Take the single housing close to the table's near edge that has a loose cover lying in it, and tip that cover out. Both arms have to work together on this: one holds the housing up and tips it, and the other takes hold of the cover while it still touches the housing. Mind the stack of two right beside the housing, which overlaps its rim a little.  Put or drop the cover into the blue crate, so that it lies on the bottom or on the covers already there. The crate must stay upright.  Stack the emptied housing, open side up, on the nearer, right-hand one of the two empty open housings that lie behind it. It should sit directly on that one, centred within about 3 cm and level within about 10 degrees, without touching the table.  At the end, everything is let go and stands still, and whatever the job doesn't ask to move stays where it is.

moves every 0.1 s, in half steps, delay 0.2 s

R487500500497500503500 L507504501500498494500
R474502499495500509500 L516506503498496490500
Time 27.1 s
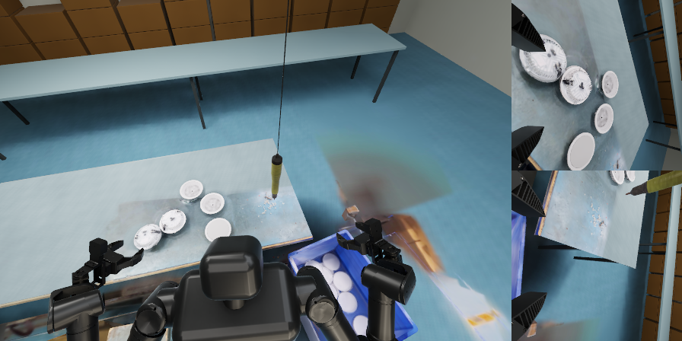C551 R588726354464557574589497545095e585733246 L369729337524559577595502468095e384722222

R443500501490498518500 L533514507493492478492
R421502500485498524500 L548520512490488468492
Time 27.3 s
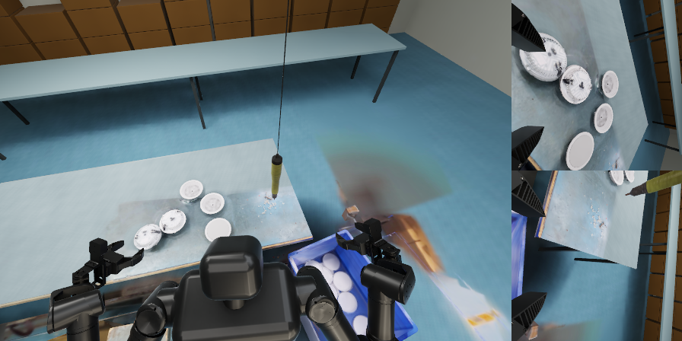C551 R586727353463557573589500545095e586733247 L370730337525559577595500470095e384722223

R394500501481496531494 L561524518490484460486
R378502501479496537494 L570526520491482452489e497550558
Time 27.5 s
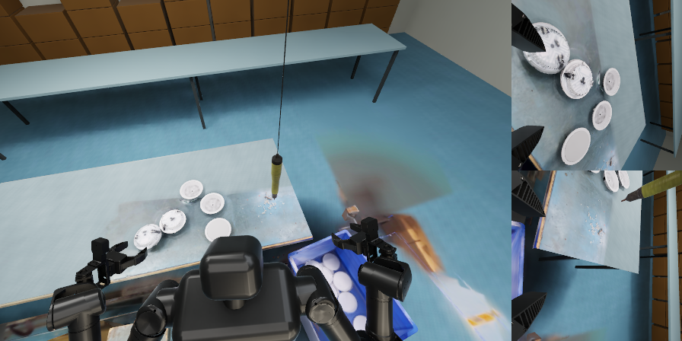C551 R580727353459558570589510544095e587734250 L373732338527559576596489474092e383726226

R361502494471500546492e566406475 L571522524492480451485e502508507
R324498484463500558495e566384459 L571532516486476443489
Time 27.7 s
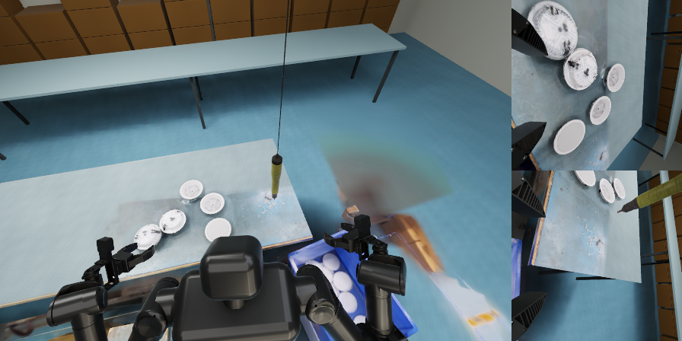C551 R572728354453557567587517546093e590733254 L380735339531558575595474480085e383732233

R300492481457500569494e565376461 L580540514481474436485
R289492479448504576500e562386477 L582546512479474435489e522458435
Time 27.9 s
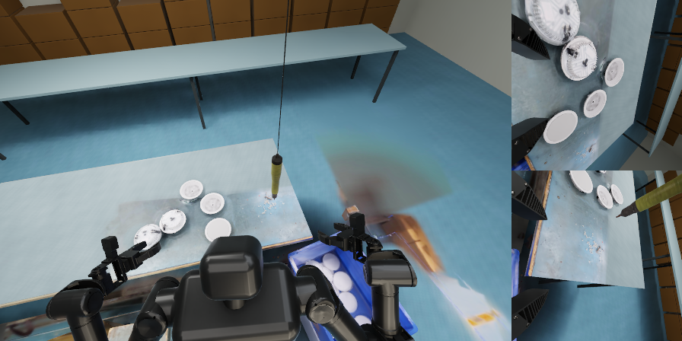C551 R568730355450557565586522546089e592731253 L384736341534555576593466484079e383734235

R293498480441508578495e555406497 L576552507480480443485e526470448
R306510481439508574500e544434519 L576546507481482449489
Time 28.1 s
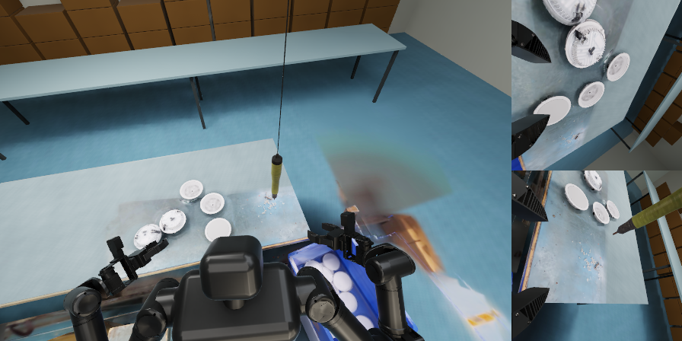C551 R555730355442554561581532548086e596724250 L392738344538551577584446494071e385732230

R331526482445502561495e533468536 L577540511483482449485
R357524480462494544500 L579538512486482449489
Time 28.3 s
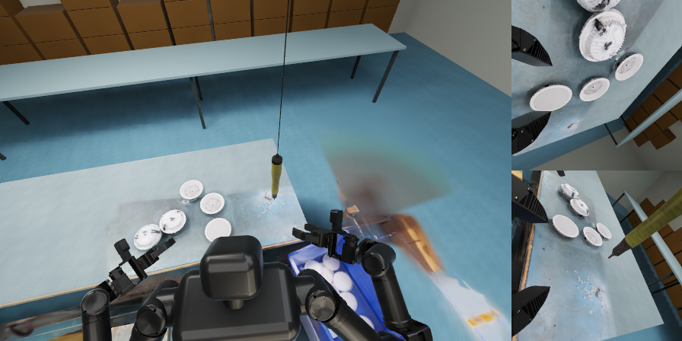C551 R537727354431547555572555543083e600716250 L400743345542547577571430504063e387728225

R370512489470496541494 L577538511486482449485
R369510487473496540495 L576536513486482451489
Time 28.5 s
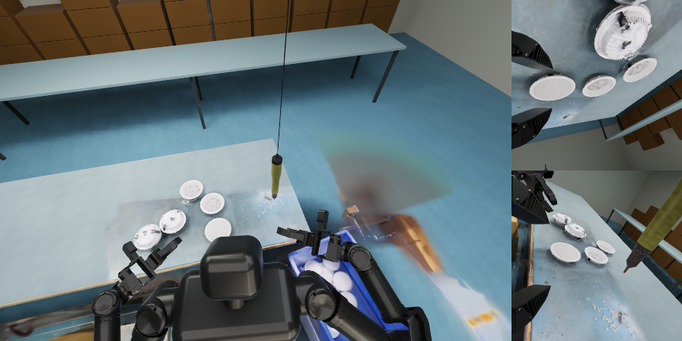C551 R519729353422540548557578528081e604712253 L407747347545544578557419513055e391729223

R369508487475494542494 L570544510490486462487
R368508485473494540500 L567548508494490471491e534504487
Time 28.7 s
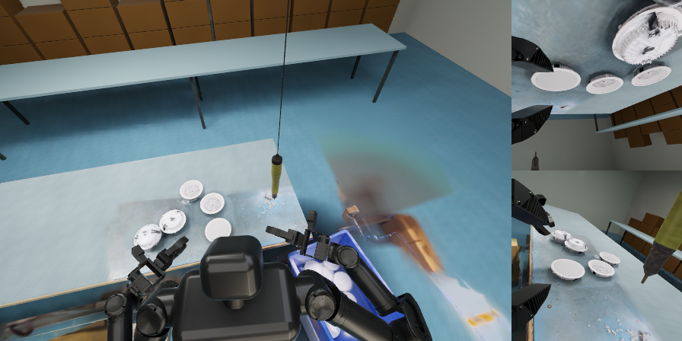C551 R503730353415531543541589518078e607713261 L416752348547539579536410523045e398732221

R386510489476494534495 L550548503496494480491e512492489
R397508491480496533500 L542552494495500490495
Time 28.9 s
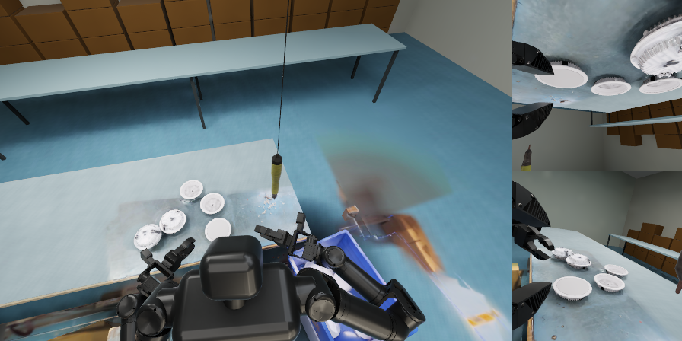C551 R490730352411521540527596510075e607716270 L422756350547535581523407527038e404734220

R430502495486498522500e441588510 L527540497
R456500496491498513500 L517524499
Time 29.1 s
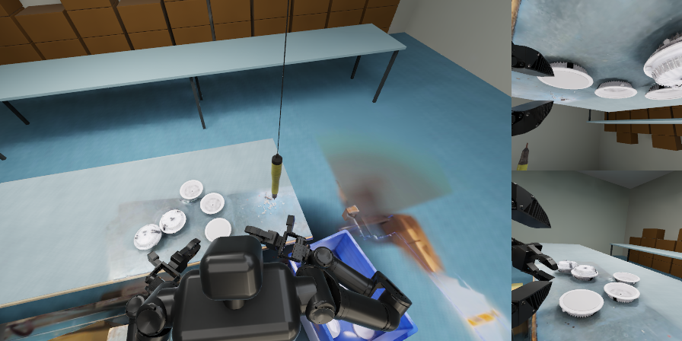C551 R479732351408513537515599503072e604723277 L427761350548534581518406528034e405734219

R480500502498500506500 L507510501e481486494
R493502499 L503504500e475484495
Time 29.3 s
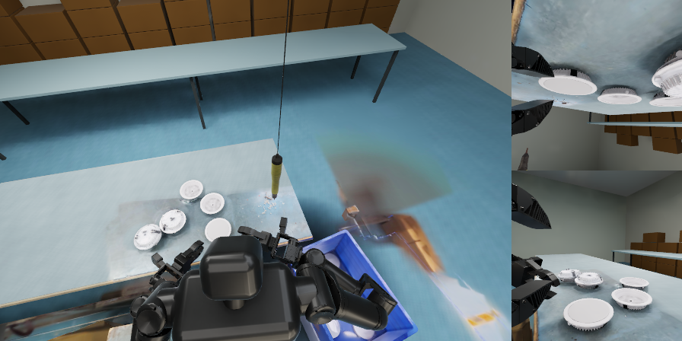C551 R473732351407508536508600498071e599731277 L429765349548534581517406529032e406734219

L504504495
L504500498
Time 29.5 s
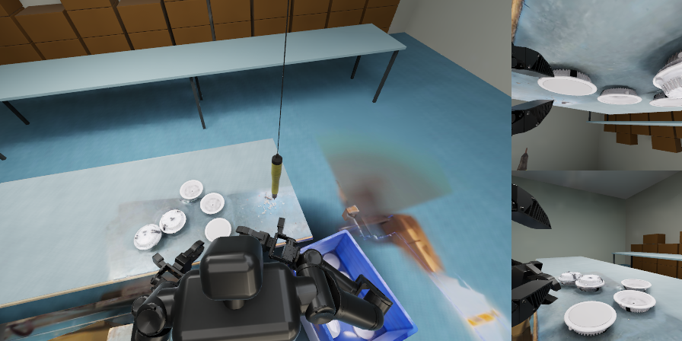C551 R471732351407507536506600497071e597733277 L430765350548533581517406529032e405734219

hold
hold
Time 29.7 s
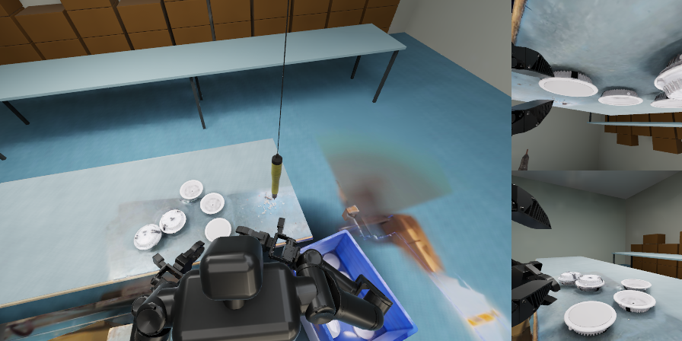C551 R471732350407507536507600498071e597733277 L430766349549534581517406529032e404733219

L505510507503500500493
L511520512505500497493
L517532520508500494487
L522540527511500493490e489518522
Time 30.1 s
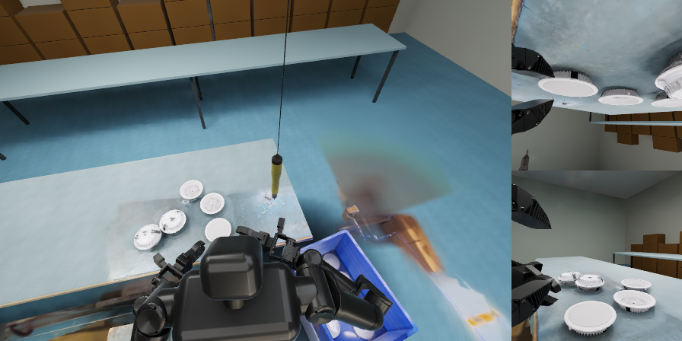C551 R471732350407507536507600498071e597733277 L431767350549532581517405528029e405734219

L524532531508500494491e479516524
L523526528503500497495
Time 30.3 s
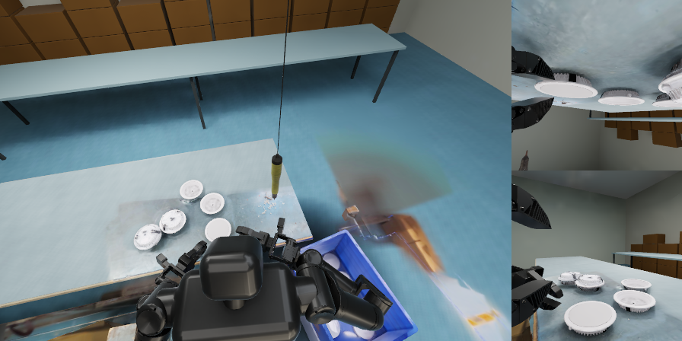C551 R471732350407507536507600497071e597733277 L432769352549530582516405525025e406736221

L516512524
L511506518
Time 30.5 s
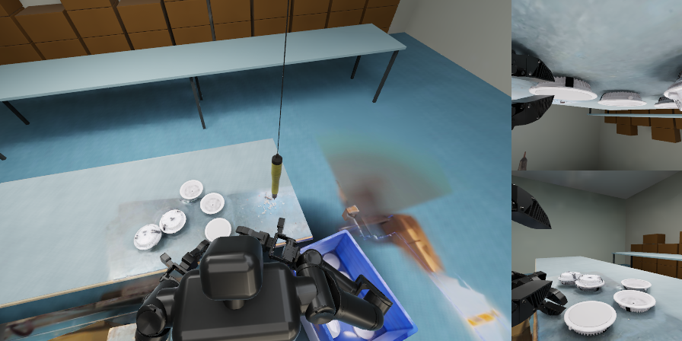C551 R471732350407507536507600497071e597733277 L434773355549526583514403522018e403737224

L505502510500500500483e485500508
L502502504500500500484e483496504
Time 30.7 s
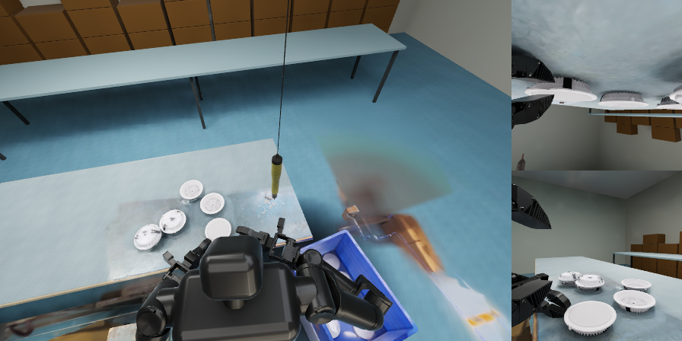C551 R471732350407507536507600497071e597733277 L436774357549525583513403522017e404739225

L501500498500502500490
L501502498498500499495
